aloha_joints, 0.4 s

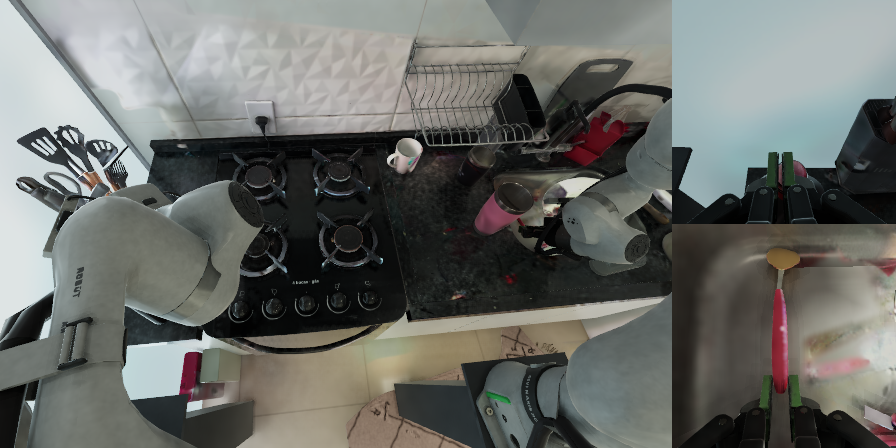R joints -23 52 -13 -118 127 147 -151, 458 -719 56, 57 0 -82, 0 -100 0, 12. L joints 37 -71 -88 -154 -16 104 -99, 270 377 409, -4 87 -49, 100 5 0, 2. Camera 72 1 901, 47 -9 -88, -10 -99 5
[0.650, -1.232, -1.540, -2.686, -0.285, 1.817, -1.732, 0.02, -0.395, 0.907, -0.231, -2.051, 2.223, 2.563, -2.632, 0.14]

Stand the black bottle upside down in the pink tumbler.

[0.498, -1.246, -1.259, -2.758, -0.178, 1.899, -1.450, 0.73, -0.394, 0.868, -0.256, -2.102, 2.206, 2.498, -2.629, 0.82]
